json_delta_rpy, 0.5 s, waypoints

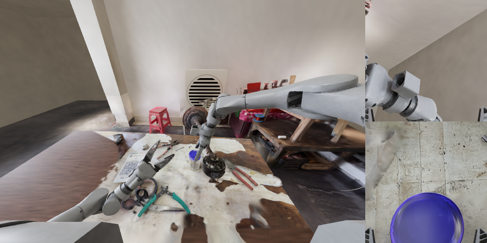R 394 -71 128, 4 25 -97, 99 -16 0, 103. L 308 117 253, 55 -69 46, 17 64 75, 107. Base. Camera -109 27 667, 87 0 -50, 0 -100 0

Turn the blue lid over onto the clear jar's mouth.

{"right": {"position": {"x": -22.4, "y": -21.5, "z": 80.8}, "rotation": {"roll": 0.3, "pitch": 0.1, "yaw": 0.0}, "grip": 0.87}, "left": {"position": {"x": -0.1, "y": -0.1, "z": 0.1}, "rotation": {"roll": 0.0, "pitch": 0.0, "yaw": -0.1}, "grip": 0.90}}
